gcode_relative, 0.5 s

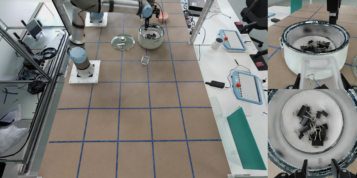R 539 -10 183, -6 4 -100, -4 -100 -4, 44. L 532 195 148, 27 -85 -45, -95 -30 0, 64. Camera 429 -1113 1015, 0 48 -88, 100 0 0

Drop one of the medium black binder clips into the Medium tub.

T1 G91 G1 X0.7 Y0.5 Z-0.1 A0.0 B0.1 C0.0 S43.7
T2 G91 G1 X0.0 Y0.0 Z0.0 A0.0 B0.0 C0.0 S24.3
